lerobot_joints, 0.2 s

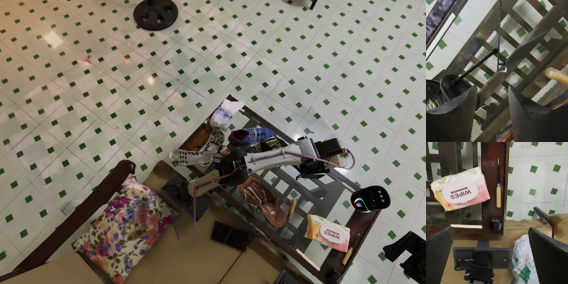R joints -11 85 110 -87 -6 -11, 274 -353 404, 49 0 -87, 1 -100 1, 87. L joints -37 129 127 -59 8 11, 406 -16 235, 30 -40 -87, -77 -64 3, 36. Camera -28 130 1164, 27 23 -93, 65 -76 0
{"right_j1.pos": -11.4, "right_j2.pos": 84.6, "right_j3.pos": 110.1, "right_j4.pos": -86.6, "right_j5.pos": -5.5, "right_j6.pos": -10.6, "right_grip.pos": 100, "left_j1.pos": -36.7, "left_j2.pos": 129.3, "left_j3.pos": 127.0, "left_j4.pos": -59.0, "left_j5.pos": 8.3, "left_j6.pos": 10.9, "left_grip.pos": 42}

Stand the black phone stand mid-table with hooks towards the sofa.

{"right_j1.pos": -11.4, "right_j2.pos": 84.6, "right_j3.pos": 110.1, "right_j4.pos": -86.6, "right_j5.pos": -5.5, "right_j6.pos": -10.6, "right_grip.pos": 100, "left_j1.pos": -37.7, "left_j2.pos": 129.7, "left_j3.pos": 122.6, "left_j4.pos": -53.3, "left_j5.pos": 9.3, "left_j6.pos": 11.7, "left_grip.pos": 41}
